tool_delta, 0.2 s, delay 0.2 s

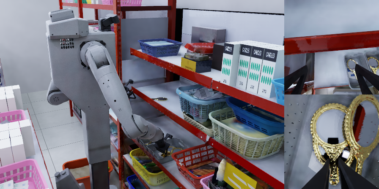R 162 1029 1611, 32 89 32, 70 1 -72, 17. L -77 741 1999, 72 62 30, 37 1 -93, 89. Camera 1050, 0 34 94, 100 0 0

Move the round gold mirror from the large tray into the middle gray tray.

R493484485500500500483
